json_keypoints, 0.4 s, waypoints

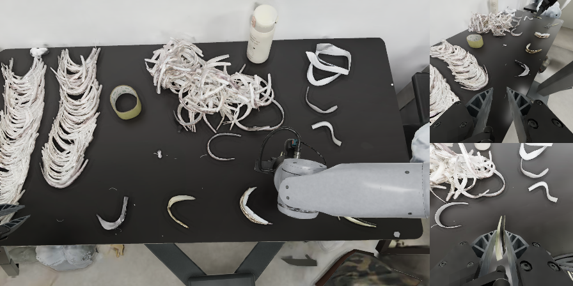R 393 -159 85, 43 -9 -90, -20 -98 0, 14. L 296 447 138, 41 -58 -71, -82 -58 0, 25. Camera 165 22 925, 33 -2 -94, -6 -100 0
{"right": {"points": [341.6, -149.0, 192.6, 396.7, -142.9, 84.9, 390.0, -175.8, 84.8]}, "left": {"points": [247.4, 516.8, 222.8, 277.7, 434.5, 137.8, 314.5, 460.5, 137.7]}}

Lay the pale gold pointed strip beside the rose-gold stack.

{"right": {"points": [351.1, -109.7, 162.2, 404.7, -107.3, 54.5, 401.9, -127.1, 54.5]}, "left": {"points": [245.8, 515.9, 222.1, 276.7, 434.5, 136.5, 313.5, 460.3, 137.0]}}
